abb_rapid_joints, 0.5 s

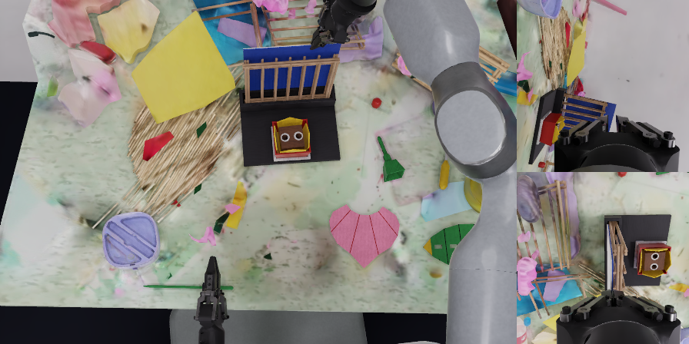R joints 33 76 -99 24 -123 6 76, 691 -134 242, 1 35 -94, -100 4 0, 3. L joints 105 -69 -3 -107 -108 -18 42, 294 105 179, 99 -11 7, -5 23 97, 13. Camera 124 37 1326, 28 -3 -96, -11 -99 0
T_ROB_R: MoveAbsJ [33.0,76.0,-98.7,24.2,-123.3,5.9,76.3], vmax, fine, tool0;
T_ROB_R: g_MoveTo 3.1;
T_ROB_L: MoveAbsJ [105.0,-69.3,-3.2,-106.8,-107.7,-17.7,41.6], vmax, fine, tool0;
T_ROB_L: g_MoveTo 13.3;

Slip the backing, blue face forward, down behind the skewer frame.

T_ROB_R: MoveAbsJ [31.3,77.1,-98.7,21.6,-123.1,5.3,77.4], vmax, fine, tool0;
T_ROB_R: g_MoveTo 0.0;
T_ROB_L: g_MoveTo 13.8;
